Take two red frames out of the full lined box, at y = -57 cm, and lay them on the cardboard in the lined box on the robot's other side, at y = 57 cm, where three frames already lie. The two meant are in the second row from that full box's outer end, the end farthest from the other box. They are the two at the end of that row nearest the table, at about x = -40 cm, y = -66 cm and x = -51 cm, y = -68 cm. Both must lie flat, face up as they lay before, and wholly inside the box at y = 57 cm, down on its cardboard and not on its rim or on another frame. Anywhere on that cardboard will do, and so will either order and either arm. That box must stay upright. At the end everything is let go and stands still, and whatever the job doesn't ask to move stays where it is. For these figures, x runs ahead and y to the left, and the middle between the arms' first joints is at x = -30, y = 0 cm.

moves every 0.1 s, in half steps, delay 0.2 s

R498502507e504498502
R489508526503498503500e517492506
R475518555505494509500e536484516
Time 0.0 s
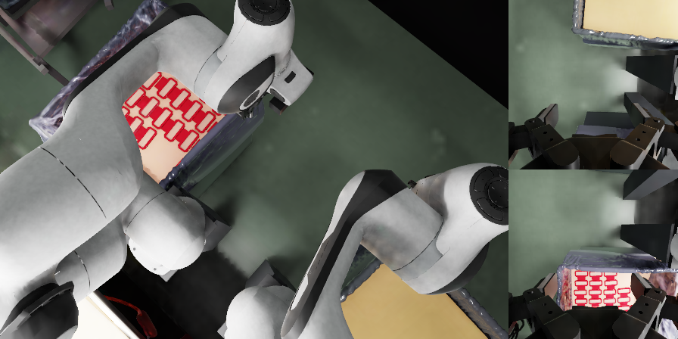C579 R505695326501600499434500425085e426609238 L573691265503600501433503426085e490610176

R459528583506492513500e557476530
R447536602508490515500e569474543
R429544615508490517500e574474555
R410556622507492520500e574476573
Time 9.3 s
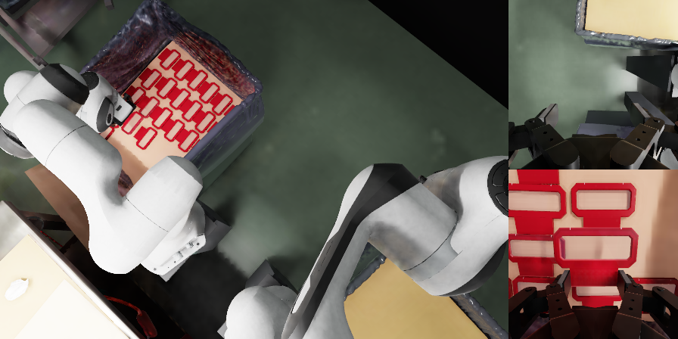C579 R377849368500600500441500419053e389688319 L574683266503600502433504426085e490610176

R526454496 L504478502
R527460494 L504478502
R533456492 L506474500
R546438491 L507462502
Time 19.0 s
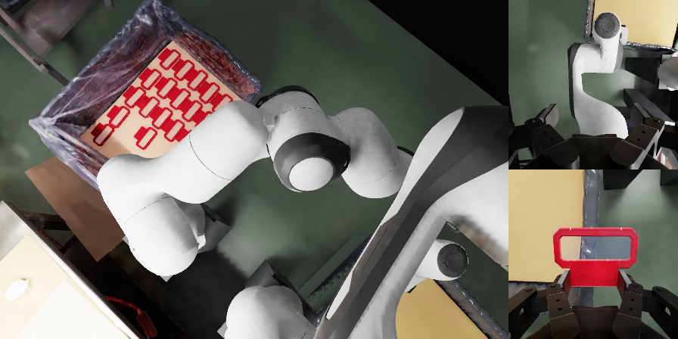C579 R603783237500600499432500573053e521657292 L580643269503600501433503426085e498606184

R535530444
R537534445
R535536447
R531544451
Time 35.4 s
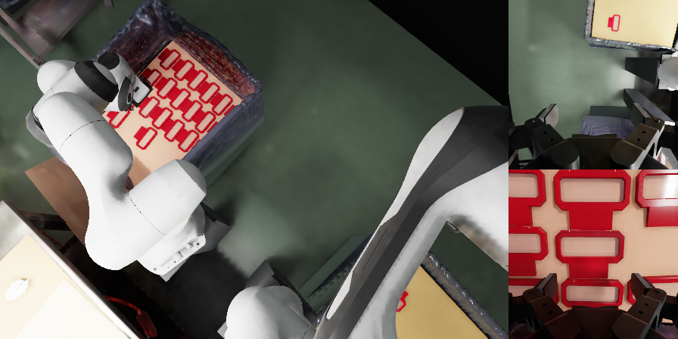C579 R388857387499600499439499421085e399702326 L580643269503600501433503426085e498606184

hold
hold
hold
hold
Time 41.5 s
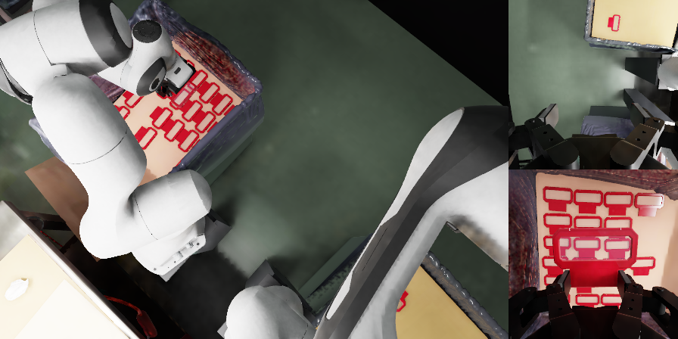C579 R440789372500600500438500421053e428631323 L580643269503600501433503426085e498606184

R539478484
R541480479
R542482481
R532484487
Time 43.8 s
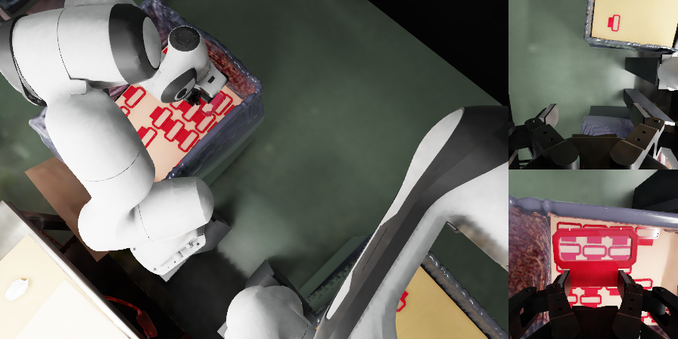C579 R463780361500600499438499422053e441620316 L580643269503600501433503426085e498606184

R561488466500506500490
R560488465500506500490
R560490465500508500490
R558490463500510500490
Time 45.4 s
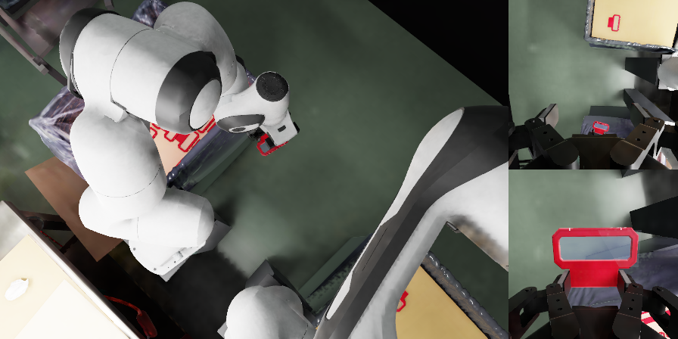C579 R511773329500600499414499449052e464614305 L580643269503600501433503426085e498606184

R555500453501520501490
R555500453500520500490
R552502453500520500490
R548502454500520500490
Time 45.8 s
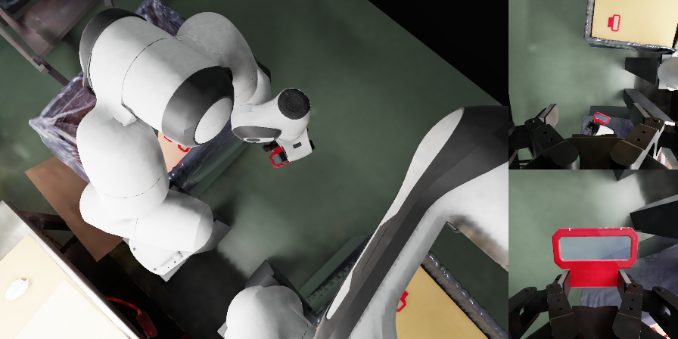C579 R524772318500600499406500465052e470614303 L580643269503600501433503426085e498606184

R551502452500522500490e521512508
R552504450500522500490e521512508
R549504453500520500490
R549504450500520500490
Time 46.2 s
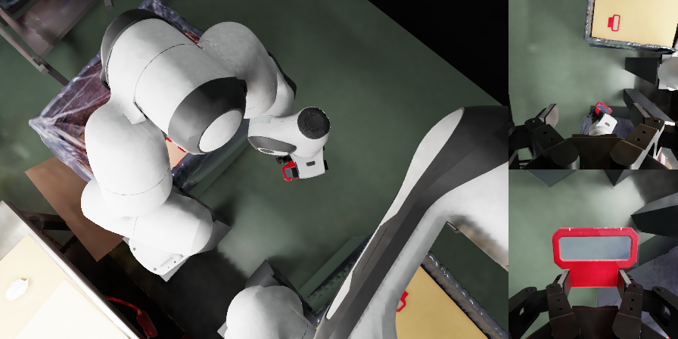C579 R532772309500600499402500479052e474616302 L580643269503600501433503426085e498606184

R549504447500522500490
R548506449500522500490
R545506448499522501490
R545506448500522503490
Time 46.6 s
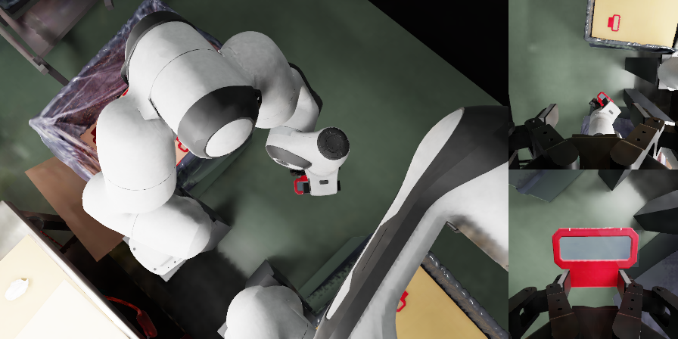C579 R542773298500600499400500495052e480618302 L580643269503600501433503426085e498606184

R547506447501522501490
R547508444500522500490
R544508444500522500490
R542508448500522500490
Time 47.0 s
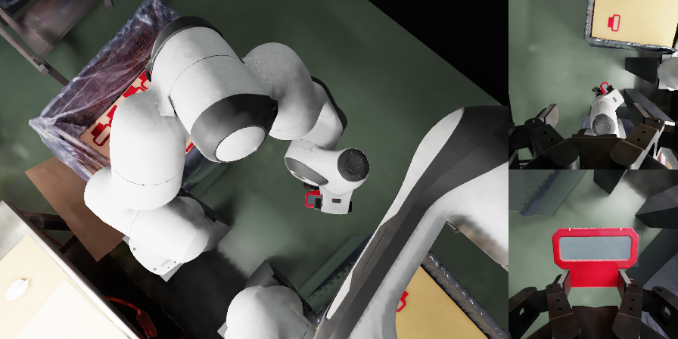C579 R551774286499600499401499512052e486621302 L580643269503600501433503426085e498606184

R544508444500522500490
R543508443500520500490
R541510444500520500490
R541510444500520500490
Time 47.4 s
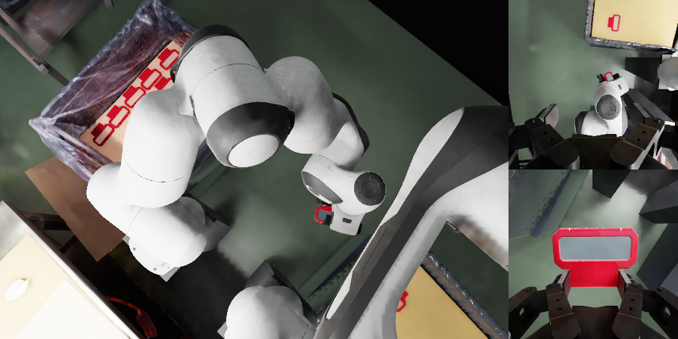C579 R560775274499600499404500528052e493625301 L580643269503600501433503426085e498606184

R540512443500520500490
R540510443500520500490
R538510441500518500490
R538512441500518500490
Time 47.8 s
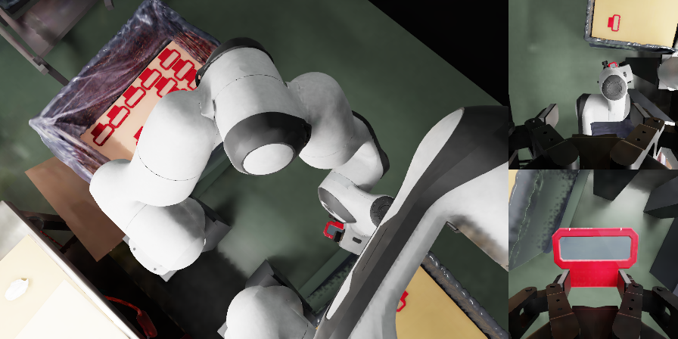C579 R568777262499600499409500542052e500630299 L580643269503600501433503426085e498606184

R538512441500518500490
R537512440500516500490
R536512441500516500490
R534512439503516500490
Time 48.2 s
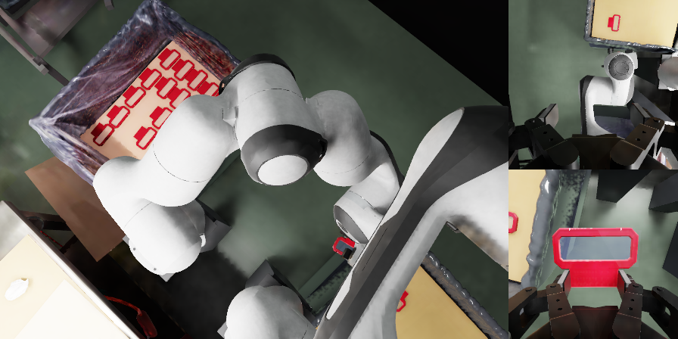C579 R575779249499600499416500554052e507636295 L580643269503600501433503426085e498606184

R536512438501514501490
R534510437500514500490e532538482
R533512438500512500490
R530514441500510500490
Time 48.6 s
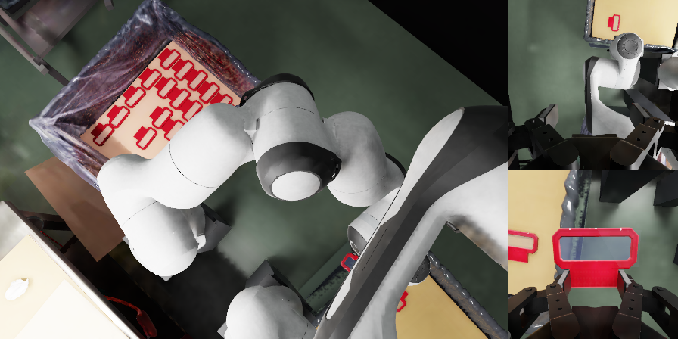C579 R581781236499600500423500564052e514642290 L580643269503600501433503426085e498606184

R531514436500510500490
R533518435500510500490
R530522438500508500490
R529524439500508500490
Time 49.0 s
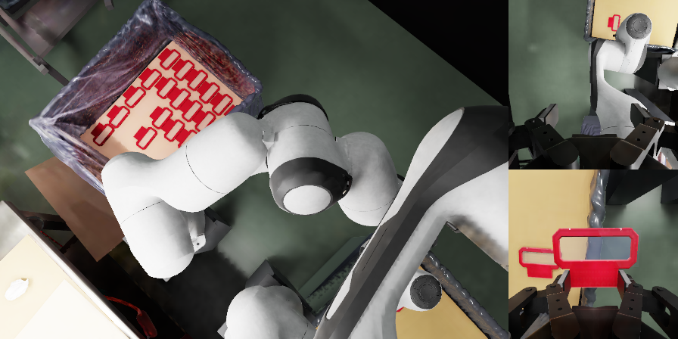C579 R587783222500600499428500570052e520649285 L580643269503600501433503426085e498606184

R527528440501506501490
R528530442503504500490
R528534442
R522542447
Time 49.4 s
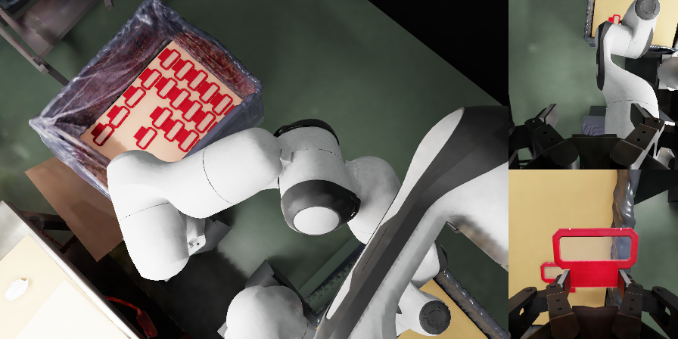C579 R593789208499600500432500574052e525658276 L580643269503600501433503426085e498606184

R521550454500500500490
R521556457
R517560468
R512556484
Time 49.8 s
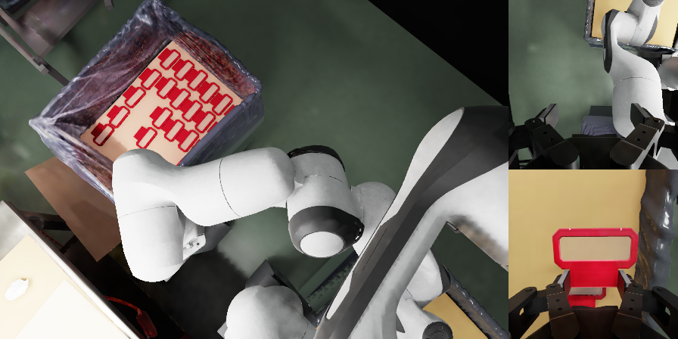C579 R596797199499600500433500574052e529667268 L580643269503600501433503426085e498606184

R507550493
R509538495
R506530495
R503524494
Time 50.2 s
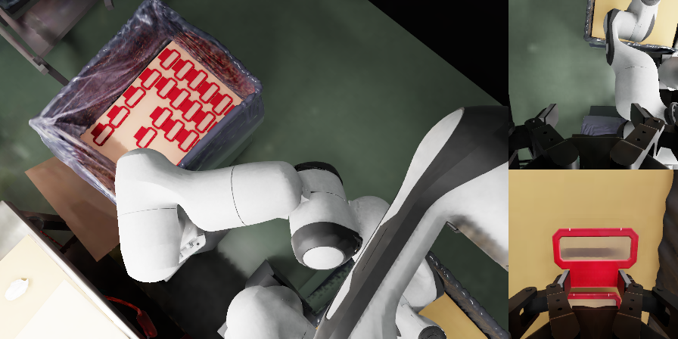C579 R597807195499600500433499574052e530677263 L580643269503600501433503426085e498606184

R504522499
R504520502
R503518500
R501518499
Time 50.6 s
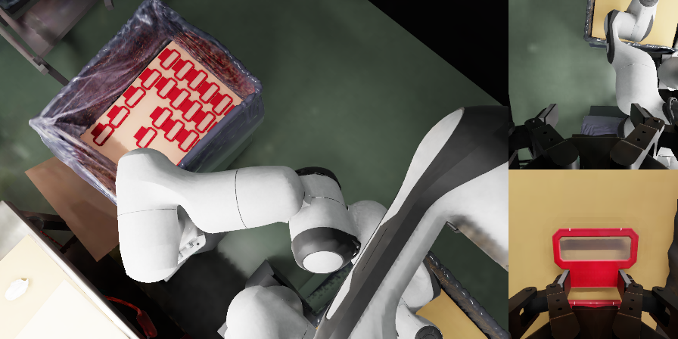C579 R598812194499600500433499574052e530681262 L580643269503600501433503426085e498606184

R501512499
R503512500
R503512500
R503510500
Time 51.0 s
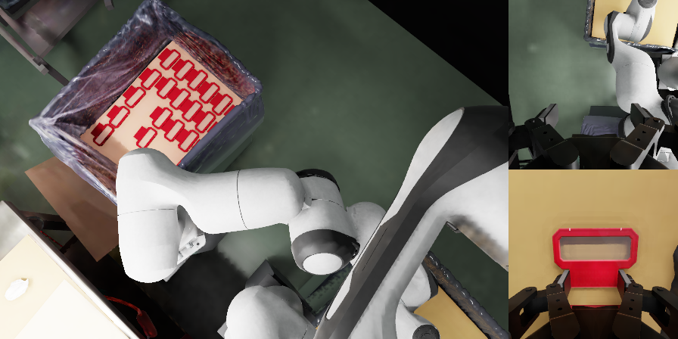C579 R598815194499600500433499574052e530683261 L580643269503600501433503426085e498606184

R501508499
R503502500
hold
hold
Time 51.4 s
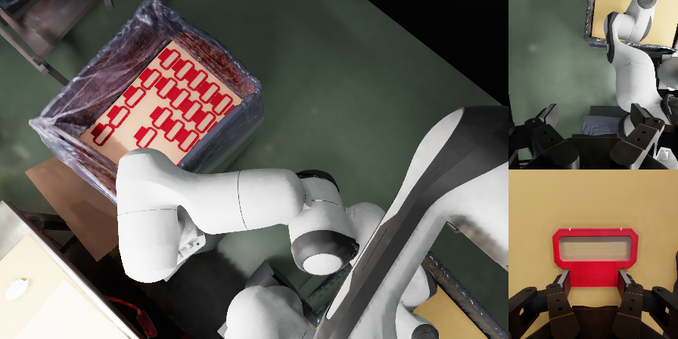C579 R598816194499600500433500574052e530684261 L580643269503600501433503426085e498606184

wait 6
R500500500500500500533
R500500500500500500533
R500494500500500500533
R500490500500500500526
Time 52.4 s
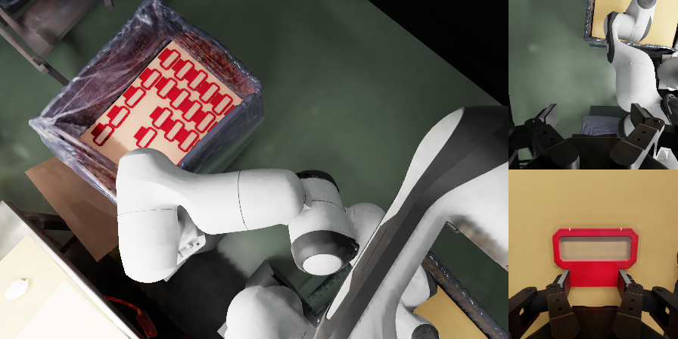C579 R598816194499600500433500574059e530684261 L580643269503600501433503426085e498606184

R500466500500500500518
R497444500500500500510
R496418504
R494410505
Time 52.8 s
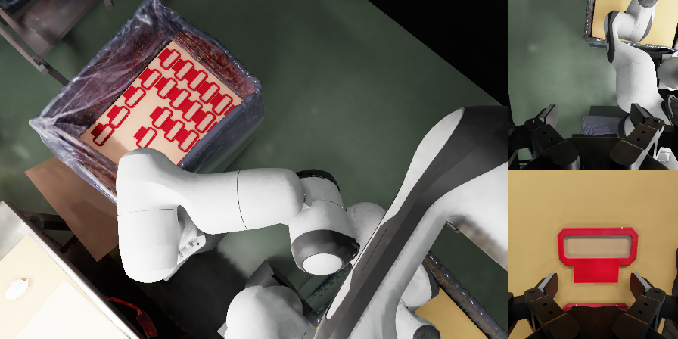C579 R599810194500600500433500574085e530680262 L580643269503600501433503426085e498606184

R493408504
R493410501
R493424501
R493436504
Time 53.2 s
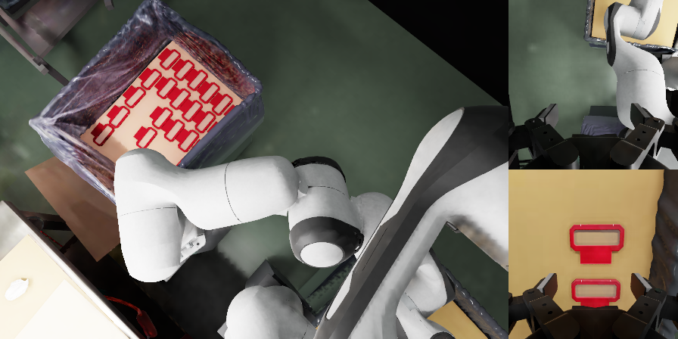C579 R599794194500600500433501574085e529668265 L580643269503600501433503426085e498606184

R493468504
R494490503
R496504501
R496502501
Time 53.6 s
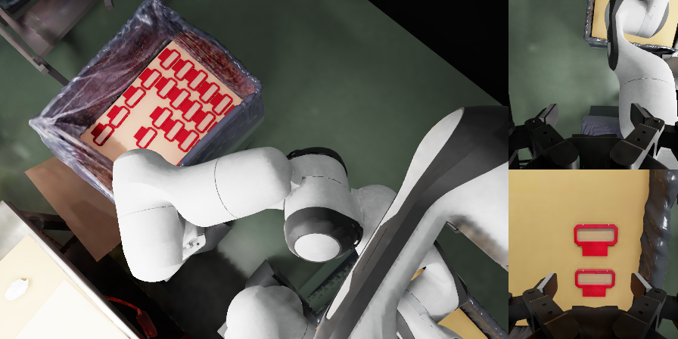C579 R599783194500600500433500574085e527661267 L580643269503600501433503426085e498606184

hold
hold
hold
hold
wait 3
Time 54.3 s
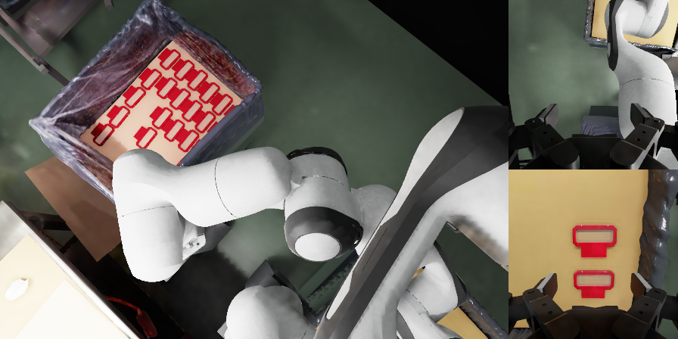C579 R598783194500600500433500574085e527661268 L580643269503600501433503426085e498606184

hold
hold
hold
hold
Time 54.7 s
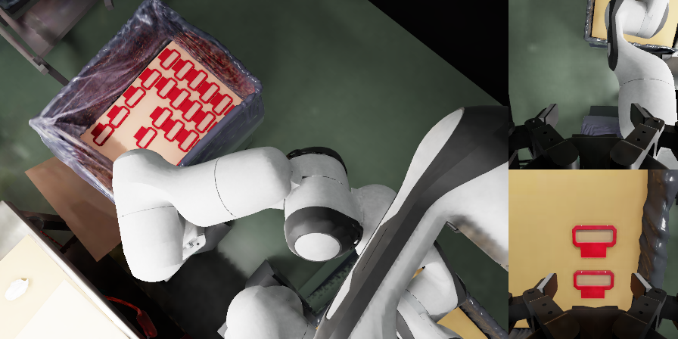C579 R598783195500600500433500574085e527661268 L580643269503600501433503426085e498606184

hold
hold
hold
hold
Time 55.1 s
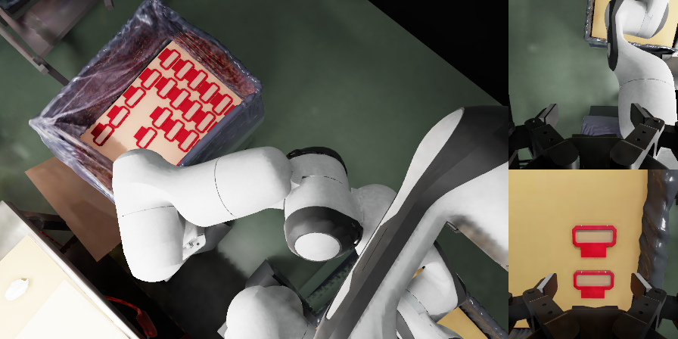C579 R598783195500600500433500574085e527661268 L580643269503600501433503426085e498606184

done
